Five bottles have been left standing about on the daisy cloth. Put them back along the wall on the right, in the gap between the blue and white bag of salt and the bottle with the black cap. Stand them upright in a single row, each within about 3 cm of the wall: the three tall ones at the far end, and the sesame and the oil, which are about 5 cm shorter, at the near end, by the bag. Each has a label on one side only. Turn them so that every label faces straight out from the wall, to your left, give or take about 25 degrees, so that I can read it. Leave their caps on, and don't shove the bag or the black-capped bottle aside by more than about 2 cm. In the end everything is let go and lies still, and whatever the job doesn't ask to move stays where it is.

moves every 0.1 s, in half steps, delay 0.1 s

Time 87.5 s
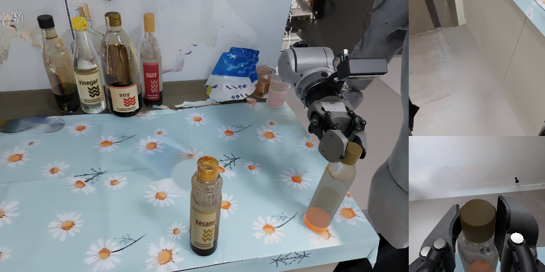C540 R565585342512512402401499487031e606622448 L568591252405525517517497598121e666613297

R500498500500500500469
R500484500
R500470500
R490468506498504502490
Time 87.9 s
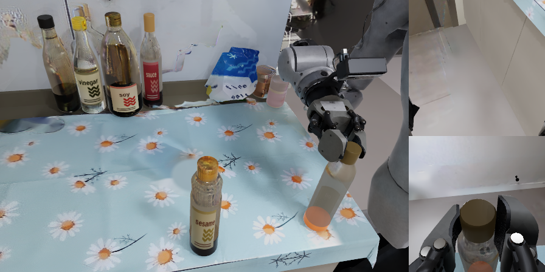C540 R565585342512513402401500488031e605622448 L568591252405525517517497598121e666613297

R480472512498510502490
R454484526498522502490
R438488537498532502490
R418494551498542500490
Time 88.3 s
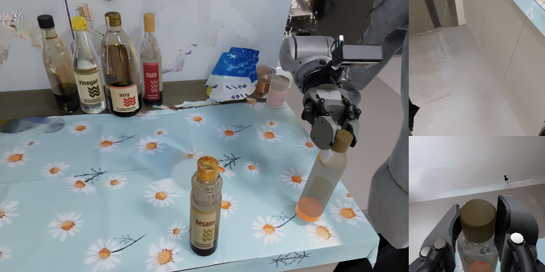C540 R559581345501513401400499499031e605622448 L568591252405525517517497598121e666613297

R407494559498548500490
R397496571498556500490
R397494577498558502490
R403494581496560502490
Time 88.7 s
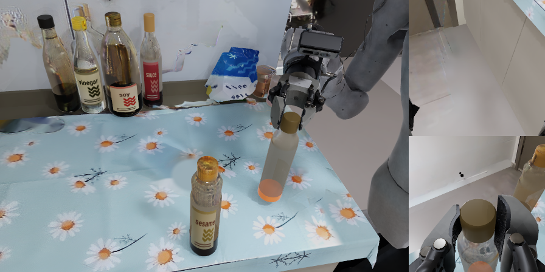C540 R538582358465514407406499535031e611623449 L568591252405525517517497598121e666613297

R407494583496560500490
R417494585496558500490e522502490
R421490587498558502490e514502490
R427492589500558502490
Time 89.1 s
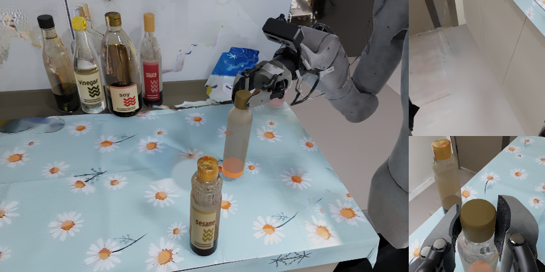C540 R518582376428514432431499572031e617624446 L568591252405525517517497598121e666613297

R433492587498558502490
R437490585498558502490
R439492585498558502490
R445490583498556502490
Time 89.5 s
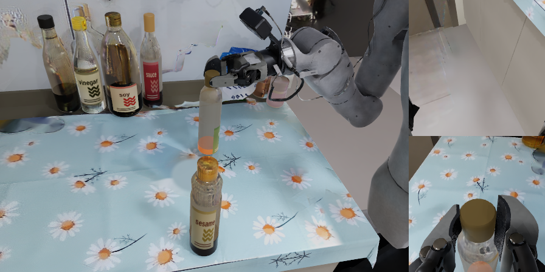C540 R504582395406514469469499595031e617624440 L568591252405525517517497598121e666613297

R449490580498556502490
R453488578500558502490
R457488576500558502490e450488454
R463488574500558504490e446482457
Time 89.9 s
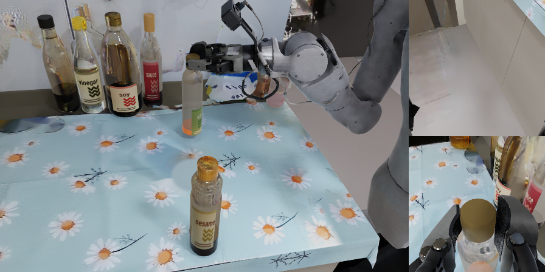C540 R494582414402514512512498599031e611623430 L568591252405525517517497598121e666613297

R465488576500558504490
R469490568500552502490
R471490566500548500490
R479492556500532502490
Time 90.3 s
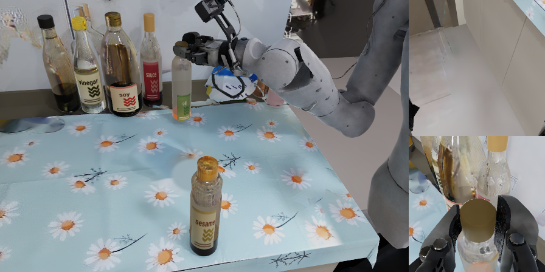C540 R487582430414514550550498587031e601619422 L568591252405525517517497598121e666613297

R482494548500520502490
R488496538500510502490
R492494530
R498492516
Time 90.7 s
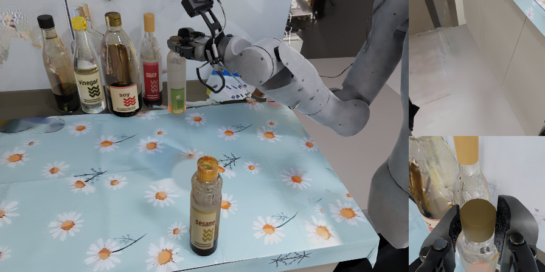C540 R484582438421515560560499580031e596617419 L568591252405525517517497598121e666613297

R500488510
R500490504
R500490504
R500490504
R500490504
R500492504
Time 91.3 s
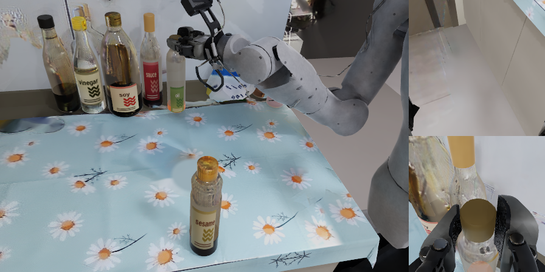C540 R484582439421514560560499580031e596617420 L568591252405525517517497598121e666613297

R500494502
hold
hold
hold
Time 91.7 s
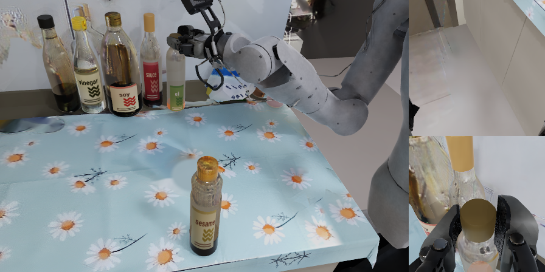C540 R484581439421513560561499579031e596617421 L568591252405525517517497598121e666613297

hold
R500502508
R498502516
R492508538
R489514554
R491516558
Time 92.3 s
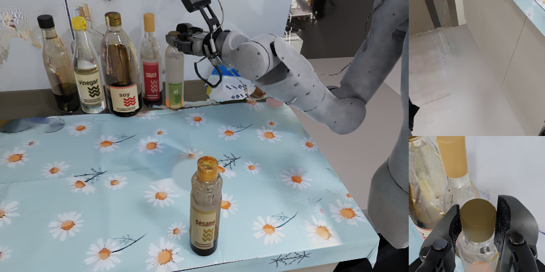C540 R483582444421513560560500580031e595617423 L568591252405525517517497598121e666613297

R494516550
R498520526e512504496
R500520510e516502484
R500520498
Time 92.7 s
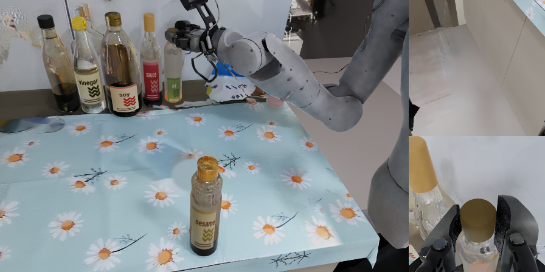C540 R481584452421512560561499579031e596618427 L568591252405525517517497598121e666613297

R500514498
R500508498
R500506498
R500506498
R500506498
R500506498
R500506500
R500506500
R500506500
R500504500
R500504500
R500504500
R500504500
R500504500
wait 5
R502502498500500498518
R502502498500500498518
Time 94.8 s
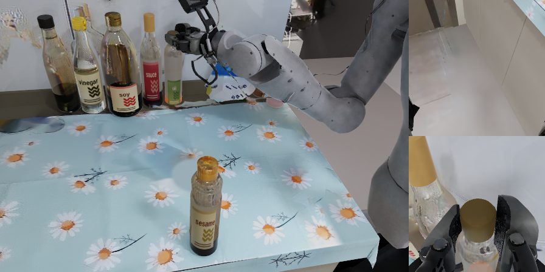C540 R482585452421513560561499579032e597618425 L568591252405525517517497598121e666613297

R512494490500500500515
R520474484
R534464468
R544460458
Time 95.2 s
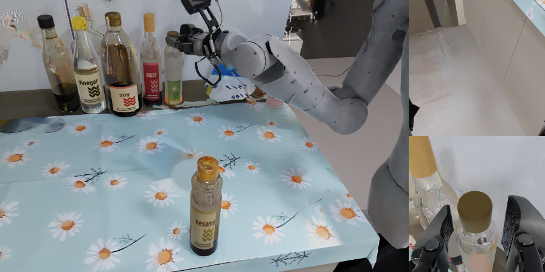C540 R484585450422514561561498579048e599619424 L568591252405525517517497598121e666613297

R539466428500486502500
R529476404500474502500
R525482382500464502500e524510514
R523486366498460500500e514510524
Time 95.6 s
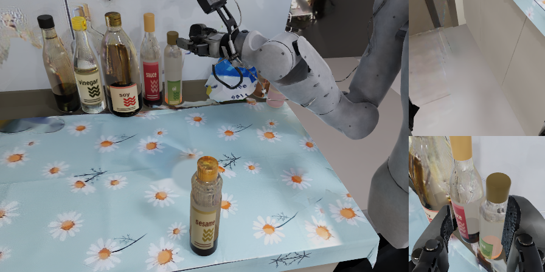C540 R491580434415514551551499586048e604619420 L568591252405525517517497598121e666613297

R523484364502460502500
R523484362502460502500
R525486362500460502500
R525486362498462502500e490498504
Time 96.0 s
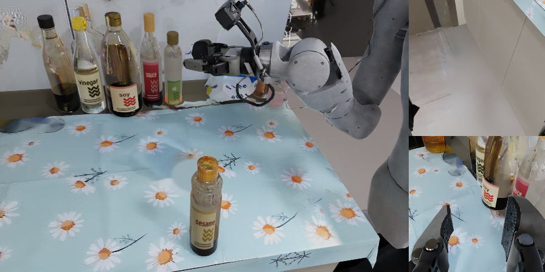C540 R495580406404516524524499597048e606620422 L568591252405525517517497598121e666613297

R531486364500466500500e480496500
R533482366502468498500
R537480364500468496500
R541480364500470496500
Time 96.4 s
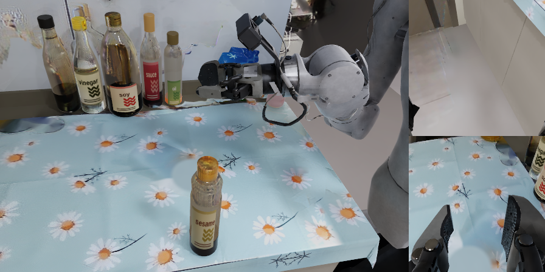C540 R501579379402519500500499600048e605619420 L568591252405525517517497598121e666613297

R545482366500470496500e476482468
R547482366500470496500e468478470
R541478380500476498500
R539480390500478496500
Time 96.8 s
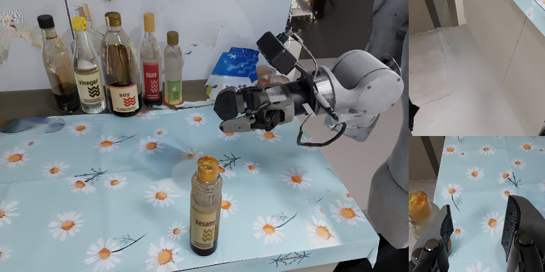C540 R510579352405524480480499598048e601616413 L568591252405525517517497598121e666613297

R529484422500484498500
R518482452500490500500e472484490
R508486480e472490502
R500484496
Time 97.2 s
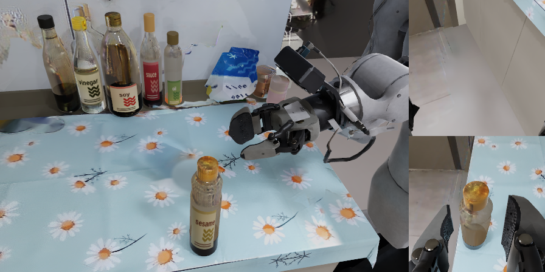C540 R515578338409528471470500595048e599613408 L568591252405525517517497598121e666613297

R500490500
R500490500
R500490500
R500490502
R500492502
R500494500
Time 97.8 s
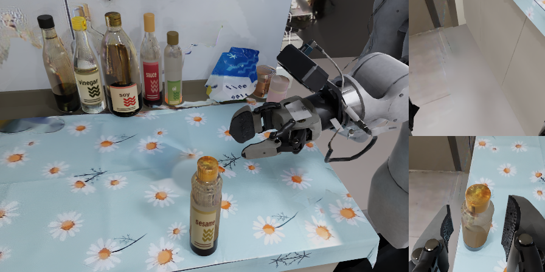C540 R515577338408527471470500595048e598613409 L568591252405525517517497598121e666613297

R500496500
hold
hold
hold
R486510496500504500514
